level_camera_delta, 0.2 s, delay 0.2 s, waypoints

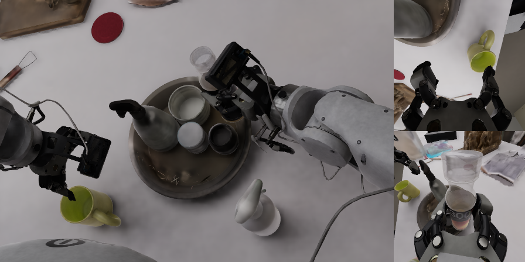R -149 673 315, -81 28 51, 55 9 83, 57. L -429 717 182, 15 99 -4, -27 0 -96, 108. Camera 859, -25 92 31, 97 26 0

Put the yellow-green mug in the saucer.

R496500506511494509474 L487508475499515498501
